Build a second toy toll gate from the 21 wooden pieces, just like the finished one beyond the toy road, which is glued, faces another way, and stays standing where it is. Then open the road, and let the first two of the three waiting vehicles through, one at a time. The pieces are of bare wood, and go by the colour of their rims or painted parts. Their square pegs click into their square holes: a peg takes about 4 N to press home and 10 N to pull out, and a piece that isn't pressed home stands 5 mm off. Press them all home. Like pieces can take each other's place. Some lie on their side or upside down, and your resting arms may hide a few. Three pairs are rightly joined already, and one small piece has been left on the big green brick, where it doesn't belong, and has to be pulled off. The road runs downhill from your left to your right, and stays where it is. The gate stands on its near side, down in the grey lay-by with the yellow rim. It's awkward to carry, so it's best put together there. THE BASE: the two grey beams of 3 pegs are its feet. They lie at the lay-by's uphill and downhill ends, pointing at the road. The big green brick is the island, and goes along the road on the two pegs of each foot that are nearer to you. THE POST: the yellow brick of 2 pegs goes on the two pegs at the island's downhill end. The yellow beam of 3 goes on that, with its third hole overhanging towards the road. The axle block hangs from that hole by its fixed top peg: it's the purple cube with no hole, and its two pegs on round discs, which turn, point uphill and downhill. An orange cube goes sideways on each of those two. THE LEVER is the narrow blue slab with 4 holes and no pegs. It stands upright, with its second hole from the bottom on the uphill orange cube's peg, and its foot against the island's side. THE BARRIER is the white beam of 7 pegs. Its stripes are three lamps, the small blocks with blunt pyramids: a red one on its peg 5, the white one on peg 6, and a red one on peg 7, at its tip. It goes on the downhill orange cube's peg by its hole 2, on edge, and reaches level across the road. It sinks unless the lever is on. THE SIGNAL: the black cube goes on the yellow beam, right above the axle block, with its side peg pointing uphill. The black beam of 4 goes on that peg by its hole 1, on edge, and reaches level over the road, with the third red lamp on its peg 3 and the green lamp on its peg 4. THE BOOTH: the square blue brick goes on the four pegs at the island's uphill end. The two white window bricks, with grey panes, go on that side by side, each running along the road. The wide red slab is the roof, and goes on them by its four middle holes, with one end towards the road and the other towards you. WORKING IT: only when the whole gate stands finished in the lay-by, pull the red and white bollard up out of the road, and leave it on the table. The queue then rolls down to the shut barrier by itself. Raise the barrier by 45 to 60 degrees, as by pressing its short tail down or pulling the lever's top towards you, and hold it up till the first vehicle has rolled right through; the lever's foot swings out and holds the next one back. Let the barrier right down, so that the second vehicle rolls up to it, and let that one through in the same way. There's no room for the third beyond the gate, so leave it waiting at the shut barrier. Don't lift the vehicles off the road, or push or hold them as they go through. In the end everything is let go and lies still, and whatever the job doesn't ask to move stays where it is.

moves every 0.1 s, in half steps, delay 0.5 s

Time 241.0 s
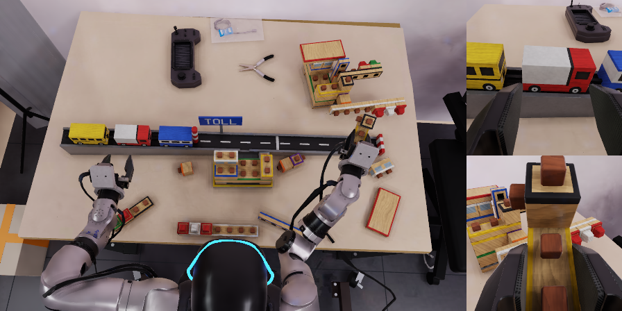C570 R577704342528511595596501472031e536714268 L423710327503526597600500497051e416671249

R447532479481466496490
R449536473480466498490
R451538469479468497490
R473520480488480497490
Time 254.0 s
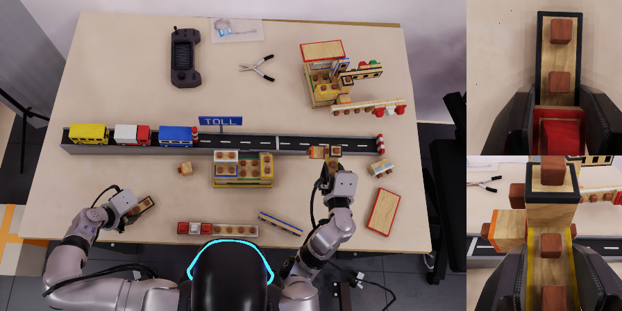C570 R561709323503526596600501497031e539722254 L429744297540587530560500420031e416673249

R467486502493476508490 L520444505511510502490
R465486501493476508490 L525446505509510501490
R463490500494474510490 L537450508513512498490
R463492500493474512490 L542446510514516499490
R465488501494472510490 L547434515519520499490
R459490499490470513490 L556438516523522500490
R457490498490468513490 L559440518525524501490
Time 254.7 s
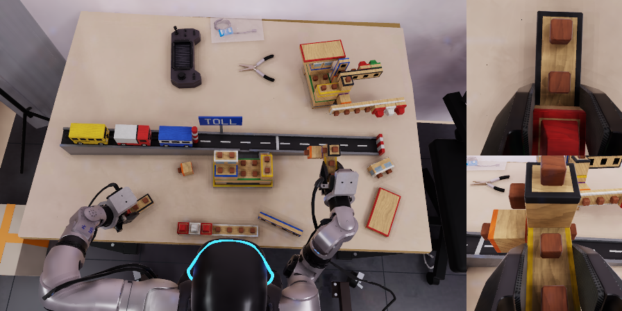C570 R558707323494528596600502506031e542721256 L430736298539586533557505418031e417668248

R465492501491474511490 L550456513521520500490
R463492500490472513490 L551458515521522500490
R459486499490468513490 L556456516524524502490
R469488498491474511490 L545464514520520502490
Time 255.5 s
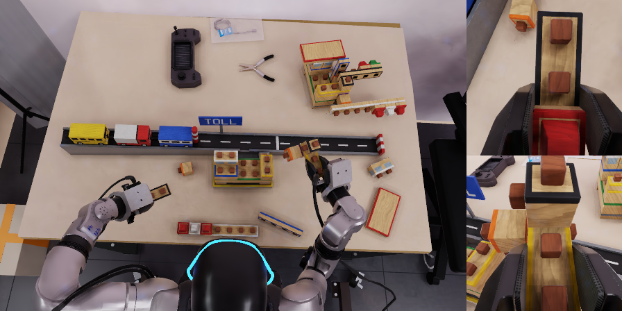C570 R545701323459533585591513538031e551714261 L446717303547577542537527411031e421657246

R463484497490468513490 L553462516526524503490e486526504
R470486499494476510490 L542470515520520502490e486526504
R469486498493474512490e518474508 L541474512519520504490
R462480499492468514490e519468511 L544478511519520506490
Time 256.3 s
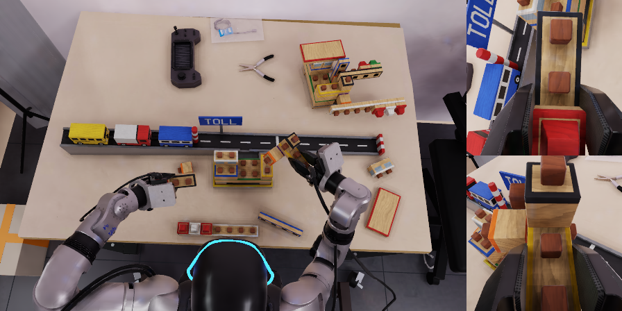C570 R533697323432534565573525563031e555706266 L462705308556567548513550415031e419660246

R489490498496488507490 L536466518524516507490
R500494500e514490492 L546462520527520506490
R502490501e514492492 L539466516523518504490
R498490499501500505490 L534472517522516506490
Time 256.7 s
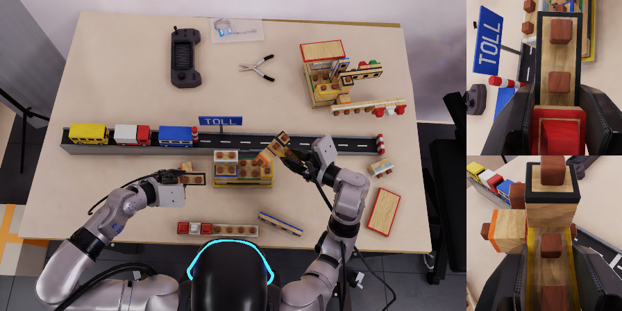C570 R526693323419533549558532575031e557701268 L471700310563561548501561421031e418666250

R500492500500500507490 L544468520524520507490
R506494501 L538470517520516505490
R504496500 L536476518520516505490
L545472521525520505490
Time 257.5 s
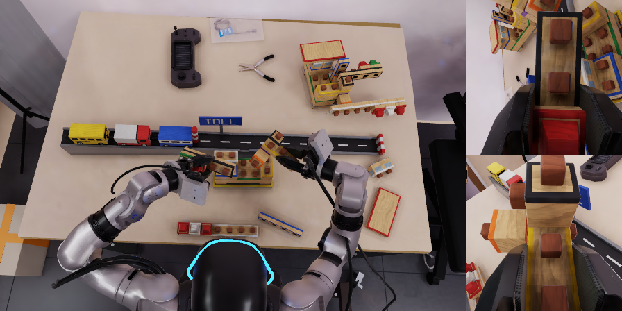C570 R525692323416531544553535577031e559698269 L486688315572551547482579441031e422677266

R496502500 L537486519519516504490
L545482519521518503490
L530488515517512503490
L525492512512508503490
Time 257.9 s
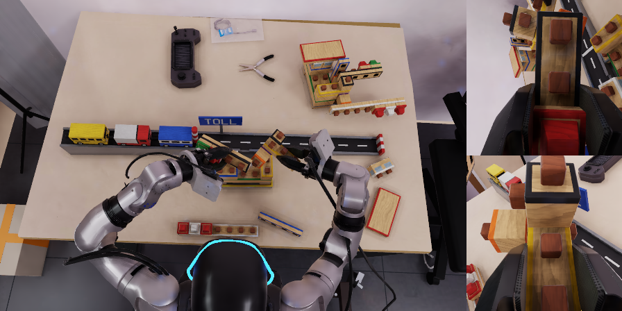C570 R525692323416531545554535577031e559698269 L497682318579545542472587460031e427679274

L526492510512508500490
L526492510510508499490
L522492510509508501490
L523490508509508501490
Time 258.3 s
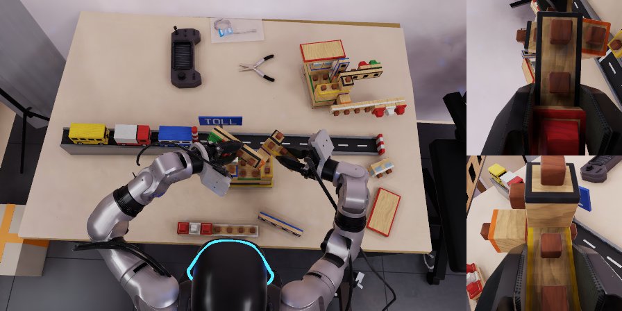C570 R525692323416530544553536577031e560698268 L503681321581543539467590470031e432680278

L524490507509506501490
L522492506510506499490
L519490504508506498490
L513490501505504499490
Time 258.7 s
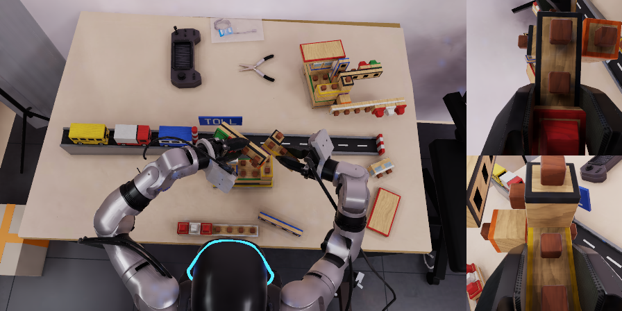C570 R525692323416530544553536577031e560698268 L506682323583542538466591475031e435680280

L512488500
L511488497
L511488497
L509488496
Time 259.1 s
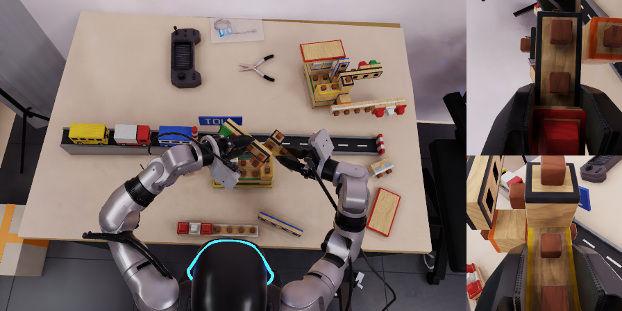C570 R525692323416531544553536577031e560698268 L508682325583541537465591479031e437680282

L509488496
L506492497
L505494499
L503496499
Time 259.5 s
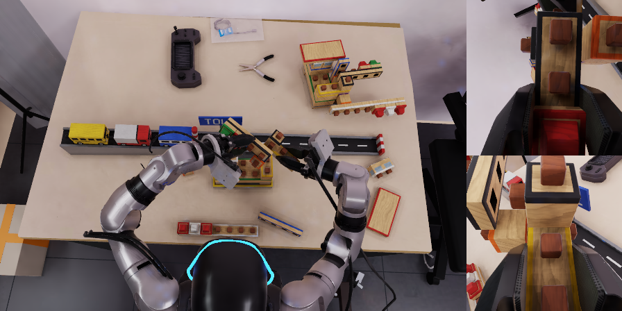C570 R525692323416531544553536577031e560698268 L508682325583541537465591479031e437680282

hold
hold
hold
L501502505
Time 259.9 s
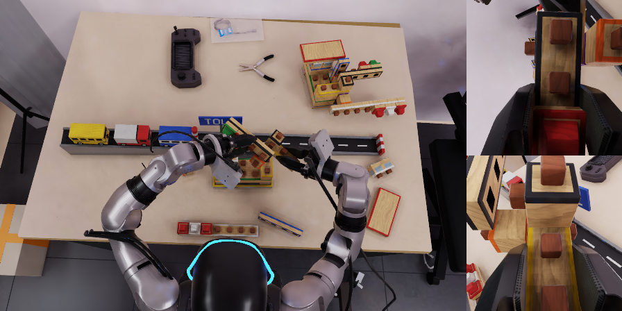C570 R525692323416531544553536577031e560698268 L509681325584540537465592481031e438680282

L503504511
L502506513500502500490
L503508511
L504508509
L503506506
L501504503
hold
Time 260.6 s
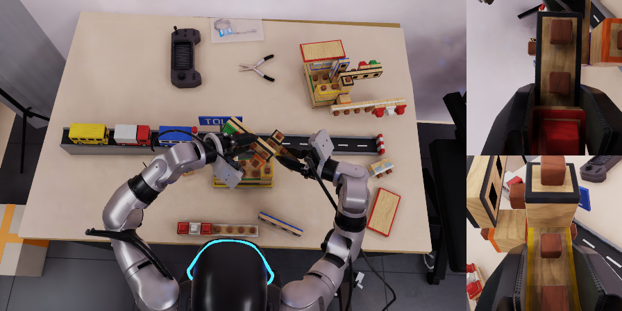C570 R525692323416531544553536577031e560698268 L510681326584539537465592481031e438680283

hold
hold
L503502499
hold
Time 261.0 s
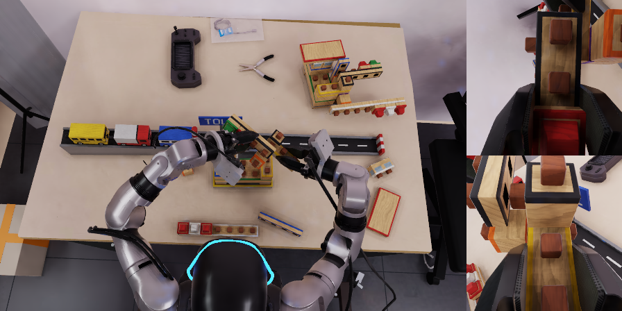C570 R525692323416531544553536577031e560698268 L510682327584540537465592481031e439680283

L503502502
L504504505
L507504508
L508502509
L508502509
L507504511
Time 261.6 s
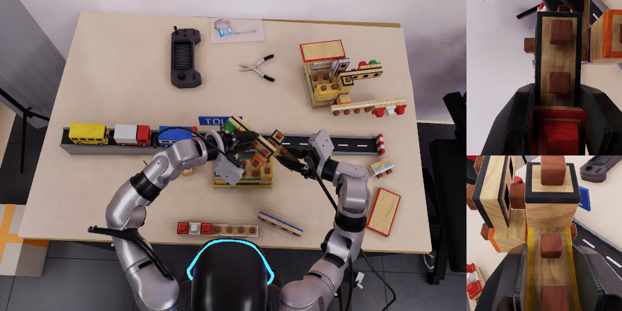C570 R525692323416531544553536577031e560698268 L510682327584540536465592481031e440680284

R495496497 L505504507
R493496496 L501502505
R493496496
hold
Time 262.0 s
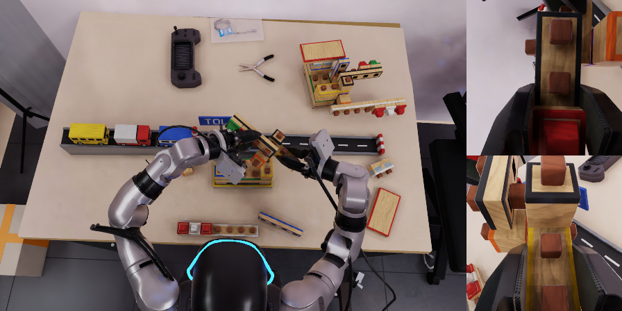C570 R525692323417531545555535576031e560698268 L512682328585540536465592482031e441680284

R497498501
hold
hold
R493494496502496501490 L500504504
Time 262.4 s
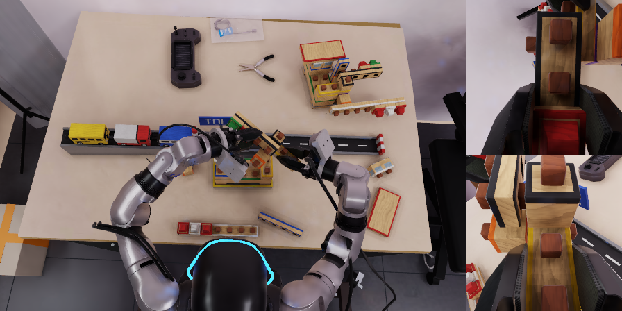C570 R525692323416531545554536576031e560698268 L512683329584540536465592482031e442680285

R490492494502494504490 L499508509497498501490
R489492491502492504490 L499510509
R485488489502490504490 L498512511496496502490
R483486486504488505490 L497512512496496502490
R483486486501488505490 L496512511
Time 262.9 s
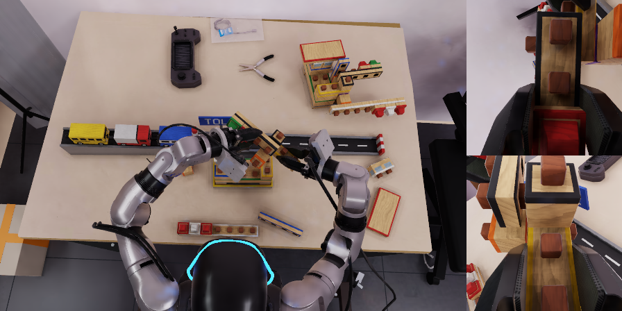C570 R525692323416531545554536576031e560698268 L512683329584540536465592482031e442680285

R483486486503488506490 L497512510
R483486486503488506490 L495512509496496502490
R483486486503488506490 L496510507
R483486486503488506490 L496510507
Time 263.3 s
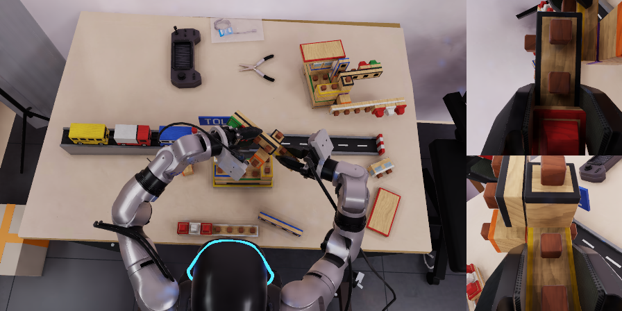C570 R525692323416531545554535577031e560698268 L512683330584540536465592481031e443680285

R484486484503486506490 L496510507497494501490
R484486484503486506490 L496510507
R484486484503488506490 L496510507
R483486486503488506490 L495512509
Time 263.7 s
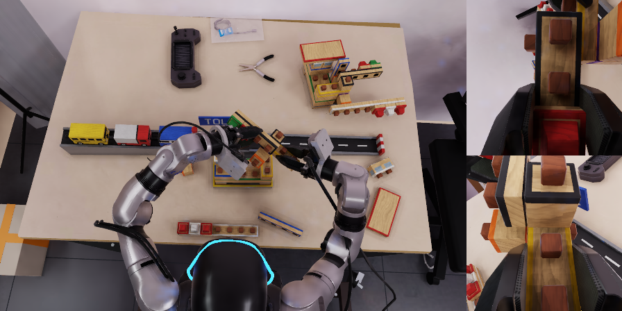C570 R525692323416531545554535576031e560698268 L512683330584540535465592481031e443680285

R481486485503488506490 L495512509
R487490490502490504490 L496510507497496501490
R491494492501494503490 L498506503497498501490
R496496495501496503490 L497506501498500499490
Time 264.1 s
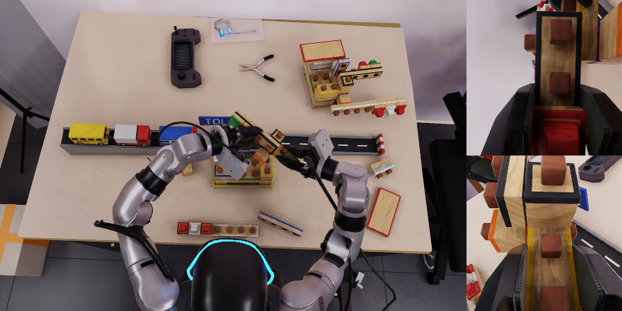C570 R525692323416531545554535576031e560698268 L513683330584540536465592481031e443680285

R498500499500500500490 L498504499
R502502501498502499490 L501502498500500500490
R504504505499504497490 L501500498
R504504505 L501500498500500500529
R504504505 L499500497500502500529
R505504503 L499500497500502500524
R509504505 L499500497500502500506
R509504505
R510504506
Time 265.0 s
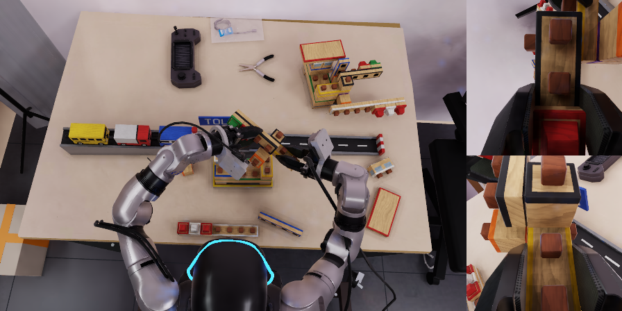C570 R525692323416531545554536576031e560698268 L512683331584540537465591481035e443680285

R509504505
R507502504
R505502503
R504502500
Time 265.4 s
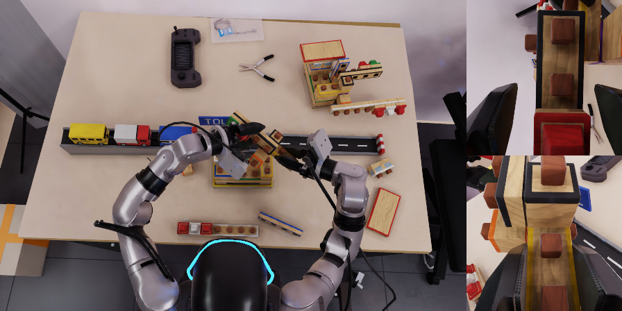C570 R524692323416531544553535577031e560698268 L512683330584540536464592481060e443680285

hold
hold
hold
hold
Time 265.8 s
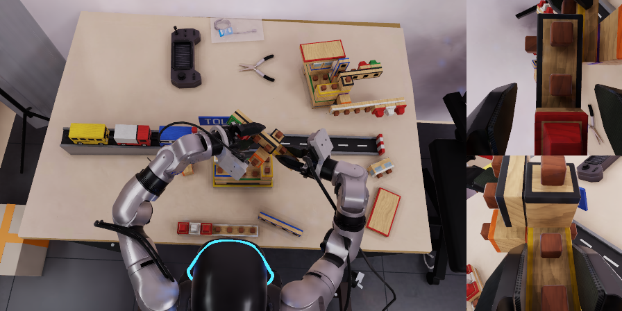C570 R525693324417532546555535576031e560698268 L513683330584540536464592481060e443680285

L482490478496498502500
L468478456492498502500
L472478452492500502500
L486486439485500505500
L488492429477496508500
L487496430476494509500
